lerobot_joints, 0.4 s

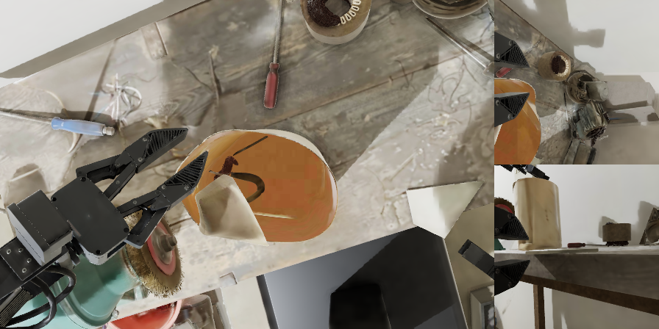R joints 38 -33 25 -64 -92 5 79, 66 -223 9, 76 65 -3, -4 0 -100, 25. L joints 31 78 15 -148 61 31 -10, 322 101 284, 37 -73 -58, -89 -46 1, 31. Camera 290 -71 850, 0 19 -98, -25 -95 -18
{"right_j1.pos": 38.2, "right_j2.pos": -33.5, "right_j3.pos": 25.2, "right_j4.pos": -63.5, "right_j5.pos": -91.8, "right_j6.pos": 4.7, "right_j7.pos": 78.8, "right_grip.pos": 24, "left_j1.pos": 31.1, "left_j2.pos": 78.3, "left_j3.pos": 15.4, "left_j4.pos": -148.3, "left_j5.pos": 61.2, "left_j6.pos": 31.1, "left_j7.pos": -10.0, "left_grip.pos": 30}

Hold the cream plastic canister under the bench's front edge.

{"right_j1.pos": 38.2, "right_j2.pos": -33.5, "right_j3.pos": 25.2, "right_j4.pos": -63.5, "right_j5.pos": -91.8, "right_j6.pos": 4.7, "right_j7.pos": 78.8, "right_grip.pos": 25, "left_j1.pos": 37.1, "left_j2.pos": 73.1, "left_j3.pos": 23.0, "left_j4.pos": -149.8, "left_j5.pos": 59.7, "left_j6.pos": 33.3, "left_j7.pos": -13.2, "left_grip.pos": 30}
